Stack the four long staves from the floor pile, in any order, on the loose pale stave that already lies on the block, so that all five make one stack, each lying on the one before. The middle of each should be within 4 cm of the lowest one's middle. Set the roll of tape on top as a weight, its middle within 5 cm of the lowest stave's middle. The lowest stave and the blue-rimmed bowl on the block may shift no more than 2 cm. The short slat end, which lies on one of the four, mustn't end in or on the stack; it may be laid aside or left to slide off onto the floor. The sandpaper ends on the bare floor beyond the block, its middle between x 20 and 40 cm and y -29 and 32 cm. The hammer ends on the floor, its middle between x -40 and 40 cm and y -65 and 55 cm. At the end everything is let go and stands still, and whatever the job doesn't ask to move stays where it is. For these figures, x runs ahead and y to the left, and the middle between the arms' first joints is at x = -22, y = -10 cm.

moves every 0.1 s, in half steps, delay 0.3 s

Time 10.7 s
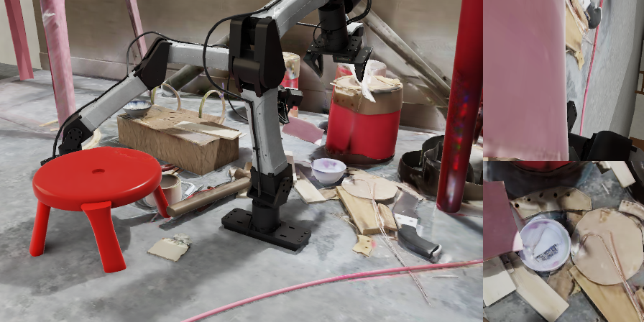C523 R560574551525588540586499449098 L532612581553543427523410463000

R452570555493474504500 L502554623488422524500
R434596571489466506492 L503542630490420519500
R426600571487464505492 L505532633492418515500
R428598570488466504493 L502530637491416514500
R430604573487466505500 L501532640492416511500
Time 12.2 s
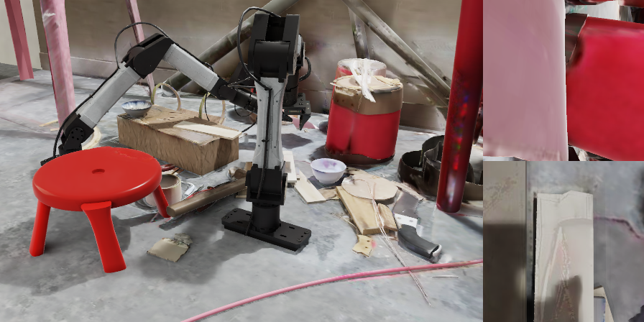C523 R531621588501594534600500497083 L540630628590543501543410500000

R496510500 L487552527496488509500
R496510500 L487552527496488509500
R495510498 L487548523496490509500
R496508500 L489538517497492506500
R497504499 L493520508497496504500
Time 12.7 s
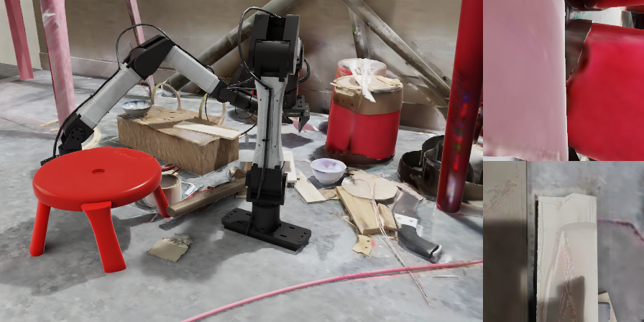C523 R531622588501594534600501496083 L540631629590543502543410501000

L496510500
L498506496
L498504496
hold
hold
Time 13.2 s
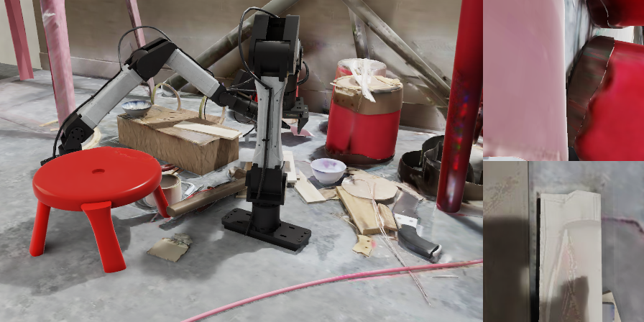C523 R530623588501595533600501496083 L539636632589546506546411504000

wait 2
R504526503497500499492 L502498499500500500540
R507554505497500499492 L502498499500500500540
R508580502493500499490 L502498499500500500527
R510588497489500501494 L502498499500500500505
R510570497491500500494 L466474495
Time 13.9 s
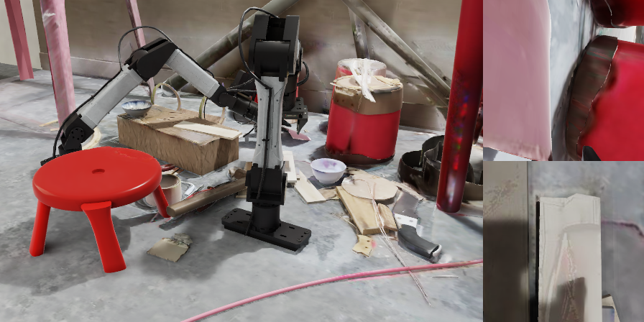C523 R530625589501594534600501496078 L539637632588546505546411505028

R512552498 L431448494
R511528499 L421394487511512503500
R508512498 L439316487526526498500
R508504498 L475314491529528487500
R508502498 L497360490525522480500
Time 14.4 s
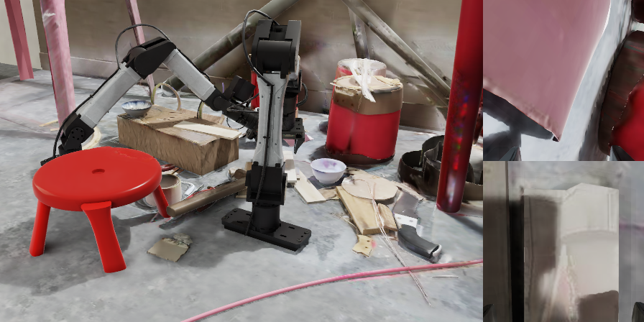C523 R531639589500595530600501496067 L530643630584554504554416508044

R508502498 L505426493516514487500
R508502498 L503460496508508494500
R506502499 L503460496506506494500
R506502499 L504458498505506493500
L504456500505504493500
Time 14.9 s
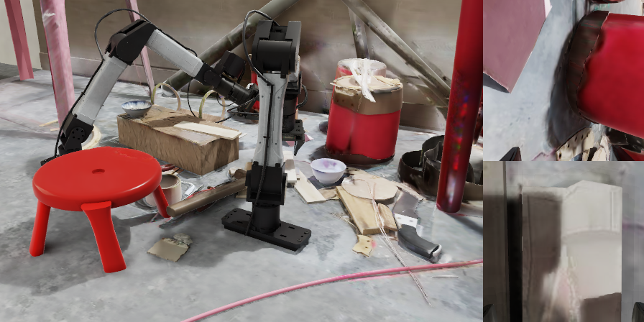C523 R531640589500596530600501496067 L525625629585553501553415495044

L505456502504502491500
L504458503505500493500
L504466503503500494500
L504478503
L501496502
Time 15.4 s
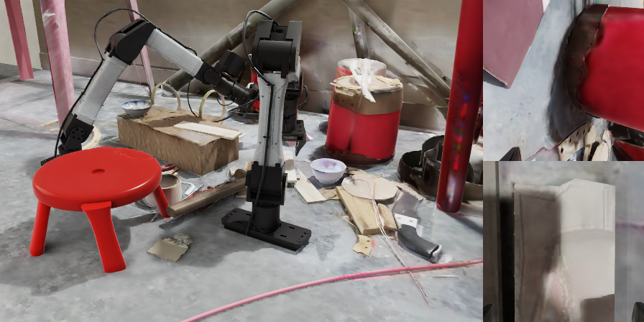C523 R532640589501596529600500496067 L525624628585553499553416493044

L498506501
L498508501
L498508501
L497508499
L499508498
L500508500
L499508498
L500508500
L500508500
R503504501 L454486499507510505500
R504510500 L410464496515520512500
R505516497 L376436496524530512500
R502520495 L374410497531538504500
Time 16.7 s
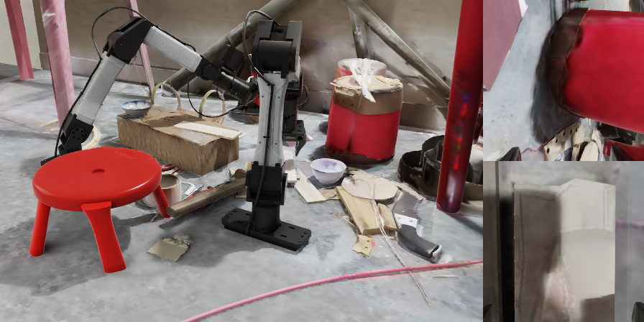C523 R532640589501596529600500496067 L526619629586550500550414491044

R500522496 L375416489533542503500
R500520496 L373434483533544507500
R500518496 L375446482534546509500
R499514494 L377444486535548506500
R497510495 L382438490536548504500
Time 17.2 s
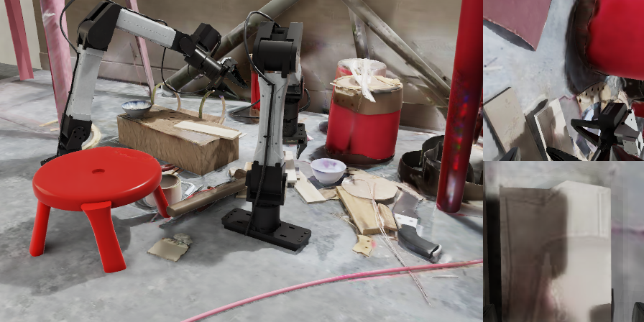C523 R533643590501595530600500496067 L499606630579561493558423474044

R498506496 L387424496538548500500
R498504496 L413424498538544496500
L436434502536538492500
L470462500525528491500
L492482502516520492500
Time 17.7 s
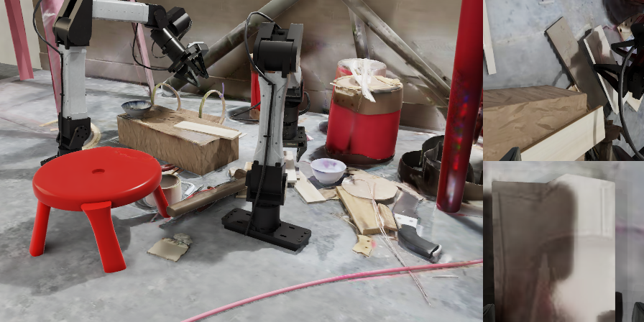C523 R533645589501595530600500496067 L469596627566573483559435452044

L504492498508512494500
L504494498504508495500
L504494500
L504494500
L504496500
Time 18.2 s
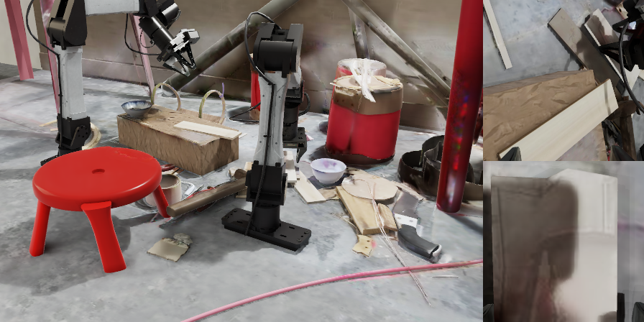C523 R533646589501596529600500496067 L463590628566573483550440437044

hold
hold
hold
R501498502500500500460
R501498502500500500460
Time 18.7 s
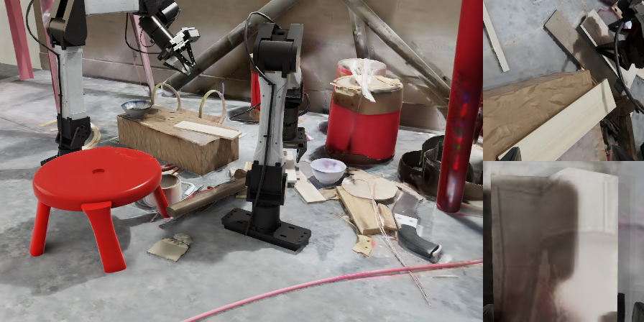C523 R533646589501596529600500496067 L464589628567572483548440435044

R501498502500500500460
R501498502500500500460
R501498502500500500460
R501452502 L453508466512516510500
R501404502 L405510432525532516500
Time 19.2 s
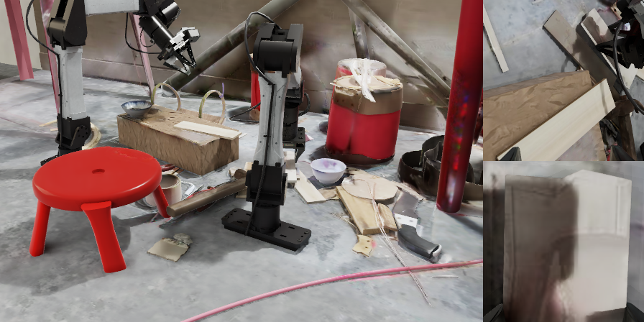C523 R533646589501596529600500496056 L464589628567572483548440435044

R470366520506484499490 L370510408539544518500
R444338548521470498490 L358506403550552517500
R419334552524458499490 L368518400553556519500
R403344544519452501490 L381532400551558523500
R397364541518450504490 L404548390548558527500
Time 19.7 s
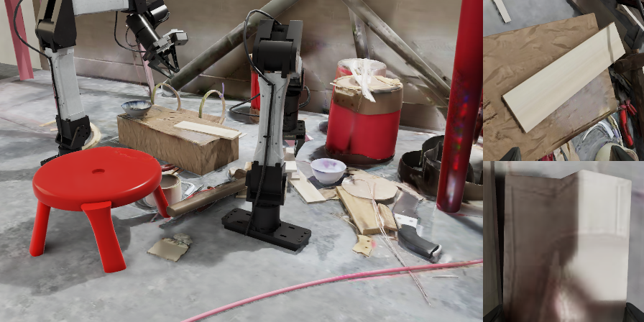C523 R531637586499598521600501499056 L449589616558579478543448426044

R391382542518448504490 L423556380546558528500
R379426537513442507490 L447568370545554530500
R369466535508438507490 L464578368544544531500
R363500532503434505490 L481572399539524527500
R361510528503432505490 L487564437535502522500
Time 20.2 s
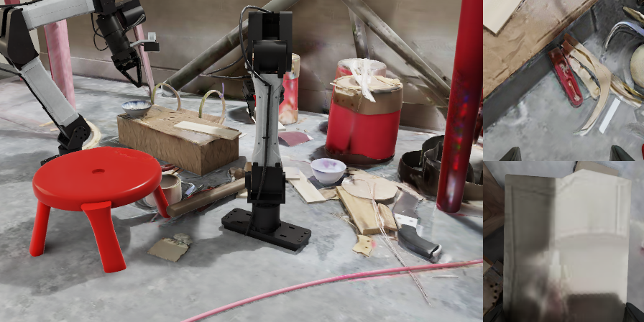C523 R512611594492596528595499530056 L430593590541590484508478403044

R359506529504432507490 L495542482525486514500
R359502529506432508490 L498530508518480509500
R367506527506434508490 L498520517513482502500
R376510523504436507490 L498518513510490502500
R416526513503456505490 L496518509508494502500
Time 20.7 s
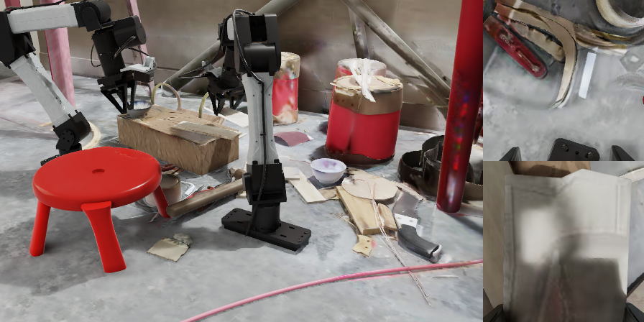C523 R485613601479595522574500567056 L427601568526596492484496401044

R449536507504474507490 L495518507508496502500
R474534502504488507490 L497514506505498502500
R487536493497494504490 L498506505
R488522490497496504490
R487508493498496505490
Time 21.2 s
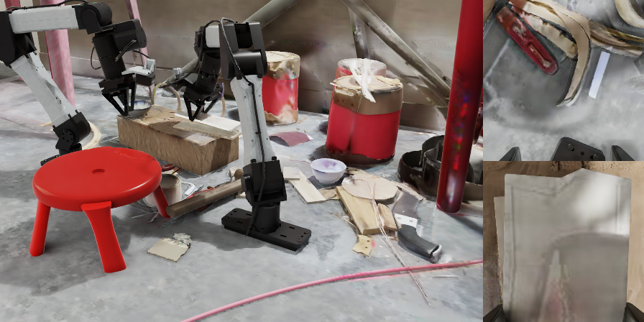C523 R468619606472594518551499586056 L427603570525597497489499401044

R487502493498496505490
R487498493498496505490
R487498493498496505490
R487498493
R490498494
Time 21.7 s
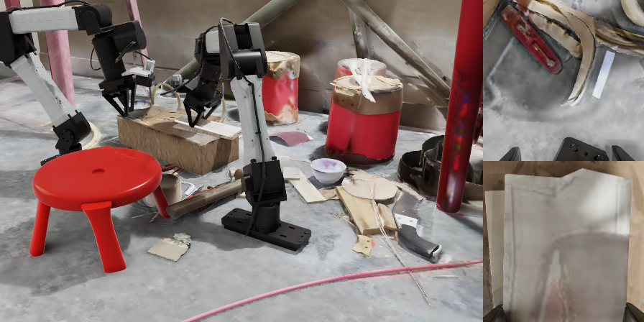C523 R468623606472595517550499587056 L427604570525597498490501401044

R493498495
R494498497
R496498497
hold
hold
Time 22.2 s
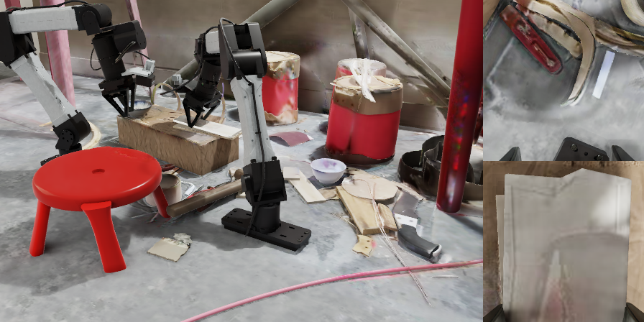C523 R467623605470594515548501587056 L427604570525597498490501401044

hold
R501498502500502500532
R500498500500502500532
R501498502500502500525
hold
hold
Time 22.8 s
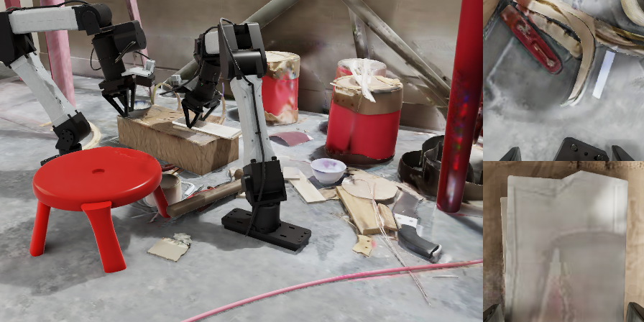C523 R466623605470594515548501588074 L427604570525597498490501401044

hold
R501450502
R501402502
R522394511505516502500
R543424518506532503500
R578468502498548501493
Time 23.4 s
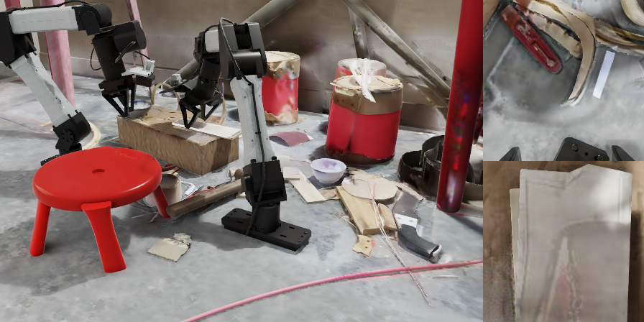C523 R467619603470595513548503588086 L427604570525597498489501401044

R605470501499562503493
R619472498501568502489
R621478497503570501492
R620498495500570500492
R621512493497570499500
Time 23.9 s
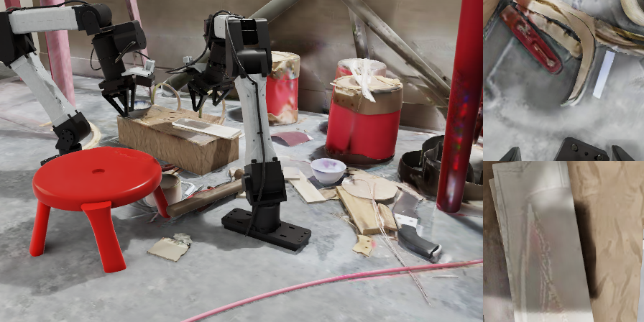C523 R476610604472594519566505575078 L427604570525597498489501401044

R624530491496570500500
R624542491498570501500
R625548488498572501500
R624550486497572499500
R604538488497560499500
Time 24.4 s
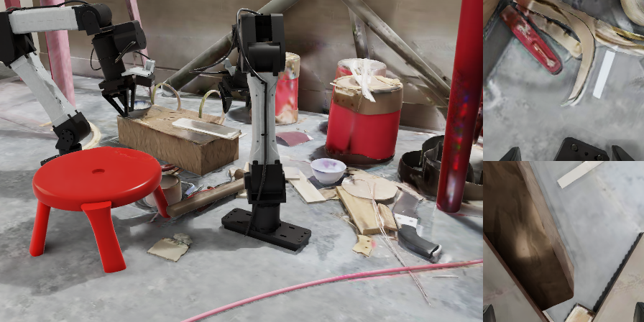C523 R499614604481594529591507540069 L427604570525597498489501401044

R587526490499550498500
R555506493501532497500
R534494496501520497500
R521488498503510496500
R517488498503508496500
